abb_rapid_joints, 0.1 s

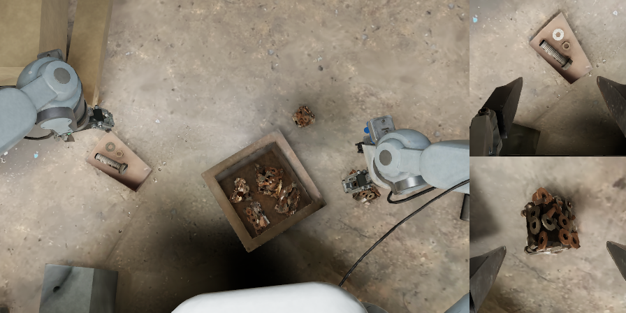R joints 3 36 -92 95 120 -24 34, 312 -293 89, 0 -1 -100, 13 -99 1, 92. L joints -20 -40 87 -88 -150 32 -49, 452 275 211, 1 0 -100, 16 -99 0, 69. Camera 107 20 1450, 21 -2 -98, -10 -99 0
T_ROB_R: MoveAbsJ [3.0,36.1,-91.9,94.9,120.2,-24.5,34.0], vmax, fine, tool0;
T_ROB_R: g_MoveTo 92.0;
T_ROB_L: MoveAbsJ [-20.3,-40.4,87.3,-88.0,-150.3,31.6,-49.5], vmax, fine, tool0;
T_ROB_L: g_MoveTo 69.3;

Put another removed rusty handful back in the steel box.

T_ROB_R: MoveAbsJ [2.5,37.1,-92.7,93.7,117.9,-24.8,31.7], vmax, fine, tool0;
T_ROB_R: g_MoveTo 101.0;
T_ROB_L: g_MoveTo 70.1;
